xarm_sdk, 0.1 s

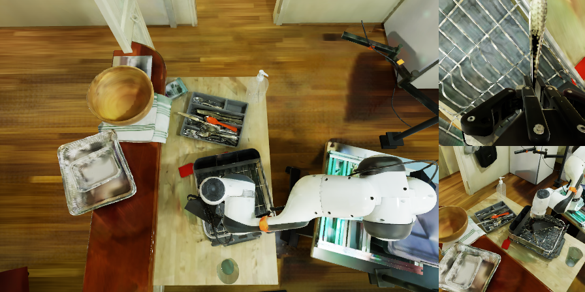R 621 151 163, 5 -5 -100, 96 -28 6, 9. Camera 565 249 1239, 7 -28 -96, -97 -26 0
arm.set_servo_cartesian([621.3, 151.0, 162.9, 176.7, 2.1, 73.9])
arm.set_gripper_position(86)

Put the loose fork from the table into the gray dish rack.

arm.set_servo_cartesian([580.4, 115.2, 160.7, 174.1, 0.5, 53.6])
arm.set_gripper_position(0)
